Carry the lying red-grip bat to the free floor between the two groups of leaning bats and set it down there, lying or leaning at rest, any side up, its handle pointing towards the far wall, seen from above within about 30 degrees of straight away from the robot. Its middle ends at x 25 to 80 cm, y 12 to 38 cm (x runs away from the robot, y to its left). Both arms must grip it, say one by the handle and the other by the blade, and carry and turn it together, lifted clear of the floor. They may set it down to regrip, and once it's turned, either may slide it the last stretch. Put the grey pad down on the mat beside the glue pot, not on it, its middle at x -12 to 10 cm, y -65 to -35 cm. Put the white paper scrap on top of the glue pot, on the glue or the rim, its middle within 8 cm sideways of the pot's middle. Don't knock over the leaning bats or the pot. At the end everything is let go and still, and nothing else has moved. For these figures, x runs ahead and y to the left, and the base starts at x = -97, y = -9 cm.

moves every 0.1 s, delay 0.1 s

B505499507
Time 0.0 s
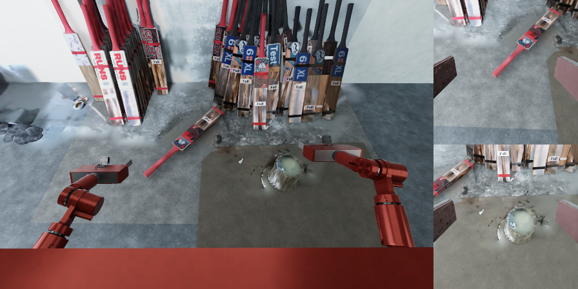C554 R596671376497567574600503501094e603631253 L396684363498566575600501501094e395633237 E500554

R501503498 L501502498 B510497512
R500503498 L501502499 B514496516
R500502499 L501502499 B517495518
L501502499 B517495519
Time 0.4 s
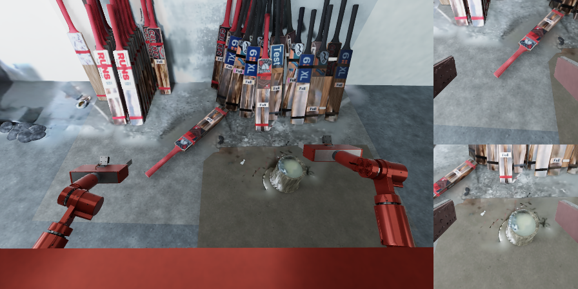C554 R596671376497567574600503501094e603631252 L396683363498566575600501501094e395633237 E500554

L501502499 B517494519
B517494519
B518494519
B518494519
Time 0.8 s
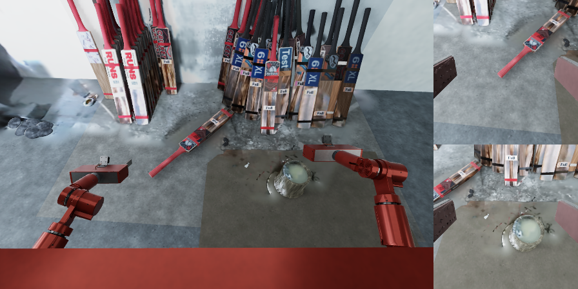C554 R596671376497567574600503502094e603631252 L396684363498566575600501501094e395633237 E500554

B518494519
B517494519
B517494519
B517494520
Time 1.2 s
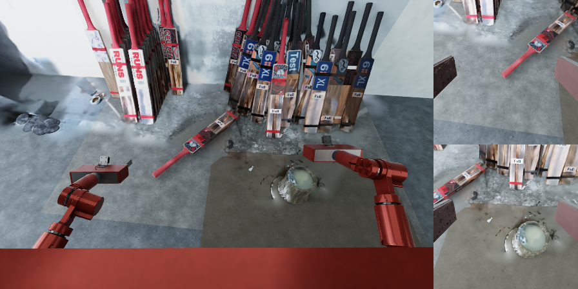C554 R596671376497567574600503502094e603631252 L396684363498566575600501501094e395633237 E500554

B517494519
B518494519
B518494519
B518495519
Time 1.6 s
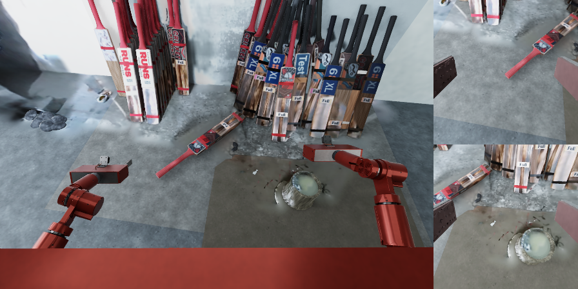C554 R596671376497567574600503502094e603631252 L396684363498566575600501501094e395633237 E500554

B518494520
B517494520
B517494520
B517494519
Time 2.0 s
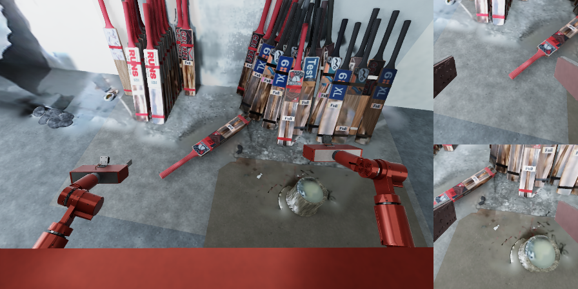C554 R596671376497567574600503502094e603631252 L396684363498566575600501501094e395633237 E500554

B517494519
B517494519
B517494519
B517494519
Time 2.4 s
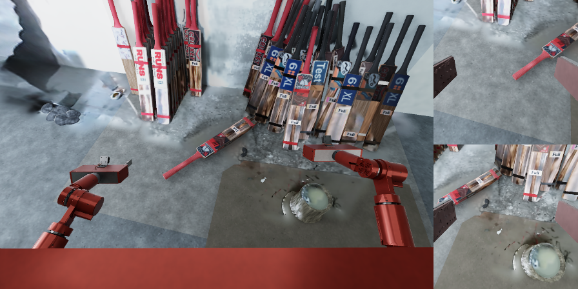C554 R596671376497567574600503502094e603631252 L396684363498566575600501501094e395633237 E500554

B518494520
B518494519
B518494519
B517494519
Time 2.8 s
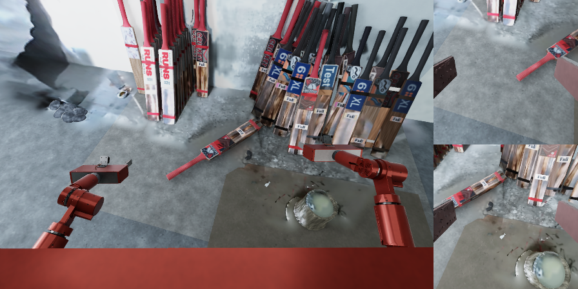C554 R596671376497567574600503502094e603631252 L396684363498566575600501501094e395633237 E500554

B517494519
B517494520
B517494520
B517494520
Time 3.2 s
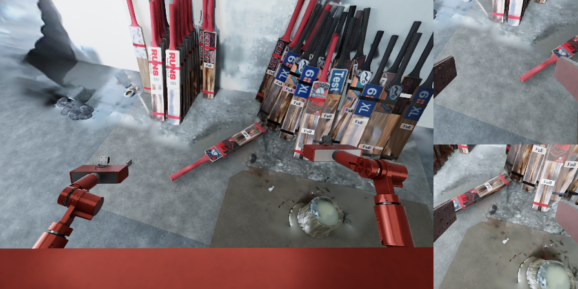C554 R596671376497567574600503502094e603631252 L396684363498566575600501501094e395633237 E500554

B517494519
B517494519
B517494519
B517494519
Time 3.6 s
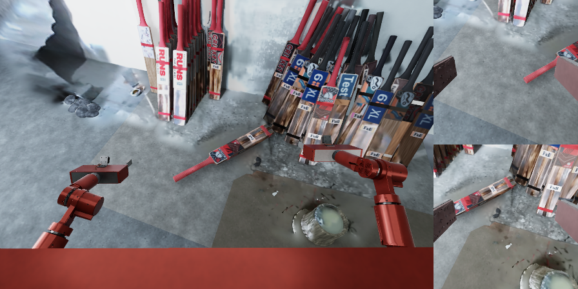C554 R596671376497567574600503502094e603631252 L396684363498566575600501501094e395633237 E500554

B517495519
B517495519
B518495519
B518495519
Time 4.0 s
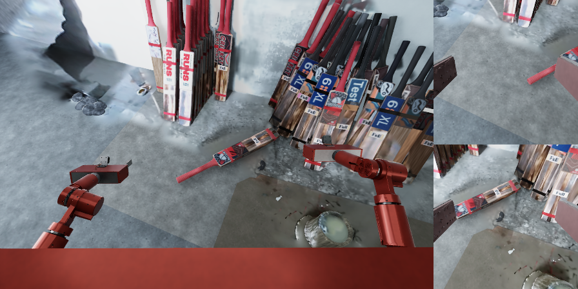C554 R596671376497567574600503502094e603631252 L396684363498566575600501501094e395633237 E500554

B518495519
B518496520
B518496520
B518496519
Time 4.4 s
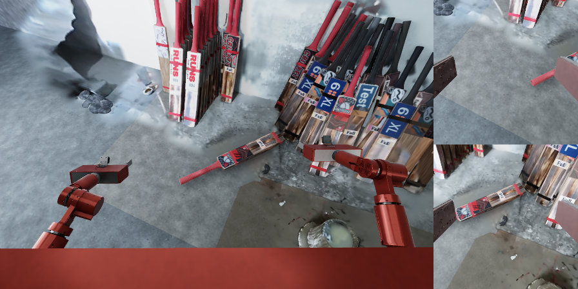C554 R596671376497567574600503502094e603631252 L396684363498566575600501501094e395633237 E500554

B518496519
B518496519
B518496519
B518496520
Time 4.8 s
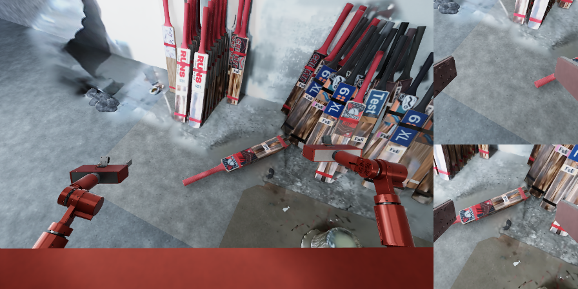C554 R596671376497567574600503502094e603631252 L396684363498566575600501501094e395633237 E500554

B517496519
B517496519
B517495519
B518495519
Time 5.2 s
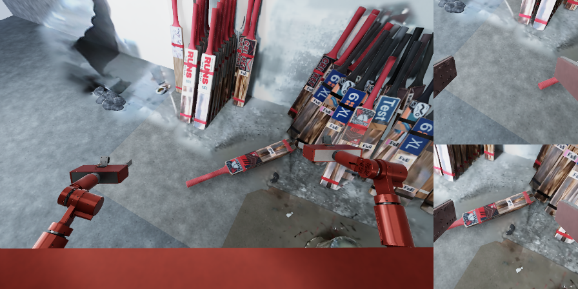C554 R596671376497567574600503502094e603631252 L396684363498566575600501501094e395633237 E500554

B518495519
B518496519
B518496520
B518496520
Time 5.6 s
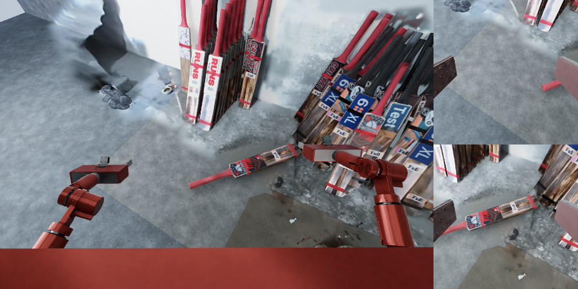C554 R596671376497567574600503502094e603631252 L396684363498566575600501501094e395633237 E500554

B518496520
B518496519
B518496519
B518496519
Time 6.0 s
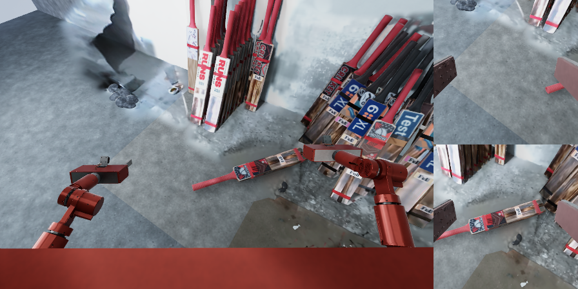C554 R596671376497567574600503502094e603631252 L396684363498566575600501501094e395633237 E500554

B518495519
B518495519
B518495519
B513497514
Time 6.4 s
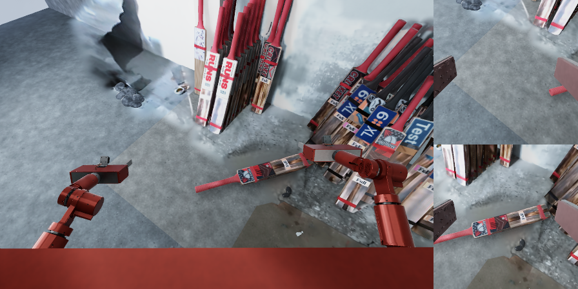C554 R596671376497567574600503502094e603631251 L396684363498566575600501501094e395633237 E500554

B508498509
hold
hold
hold
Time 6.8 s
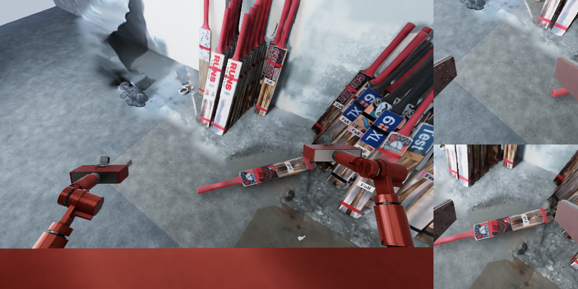C554 R596671376497567574600503502094e603632252 L396684363498566575600501501094e395633237 E500554

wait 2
R500507500e500507500 L500507500e500507500
R500514500e500514500 L500514500e500514500
R500518500e500517500 L500517500e500517500
R500517500e500517500 L500517500e500518500
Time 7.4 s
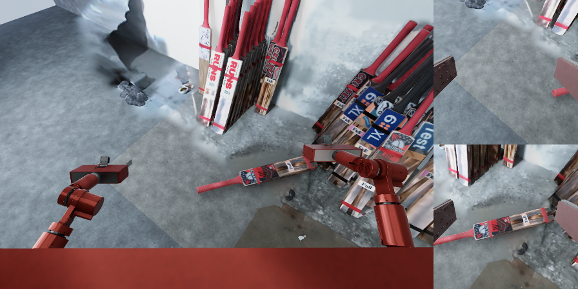C554 R596671376497567574600503502094e603631252 L396684363498566575600502501094e395633237 E500554

R500517500e500518500 L500517500e500518500
R500518500e500518500 L500517500e500518500
R500518500e500517500 L500518500e500517500
R500518500e500517500 L500518500e500517500
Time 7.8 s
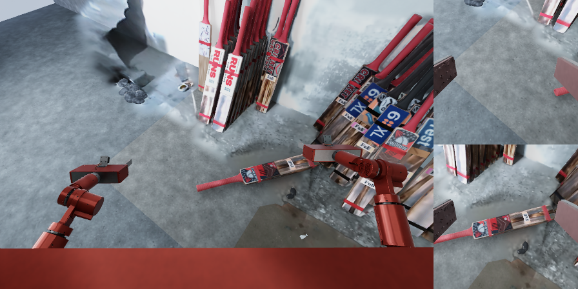C554 R596671376497567574600503502094e603631252 L396684363498566575600502501094e395633237 E500554

R500517500e500518500 L500517500e500518500
R500518500e500518500 L500517500e500518500
R500518500e500517500 L500518500e500517500
R500517500e500517500 L500518500e500517500
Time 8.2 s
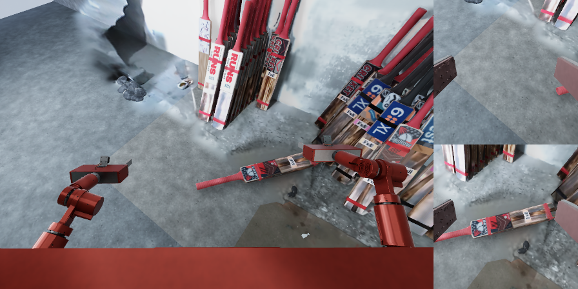C554 R596671376497567574600503502094e603631252 L396684363498566575600502501094e395633237 E500554

R500518500e500518500 L500517500e500518500
R500518500e500518500 L500517500e500518500
R500517500e500518500 L500518500e500518500
R500517500e500517500 L500518500e500517500
